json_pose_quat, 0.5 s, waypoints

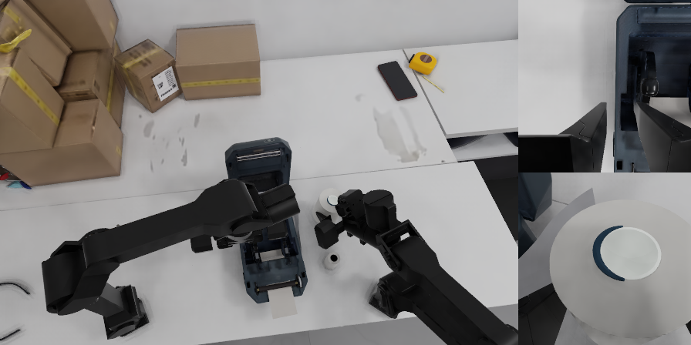R 217 -192 86, 66 43 -62, 49 -87 -9, 65. L 137 38 174, 19 5 -98, 13 -99 -2, 20. Camera -81 3 851, 48 -2 -88, -6 -100 -1
{"right": {"position": [0.217, -0.192, 0.086], "rotation": [0.150, -0.874, -0.208, -0.412], "gripper": 0.065}, "left": {"position": [0.137, 0.038, 0.174], "rotation": [0.018, -0.993, -0.062, -0.098], "gripper": 0.020}}

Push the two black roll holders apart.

{"right": {"position": [0.247, -0.225, 0.130], "rotation": [0.139, -0.896, -0.053, -0.417], "gripper": 0.050}, "left": {"position": [0.153, -0.017, 0.154], "rotation": [0.020, -0.993, -0.062, -0.097], "gripper": 0.022}}
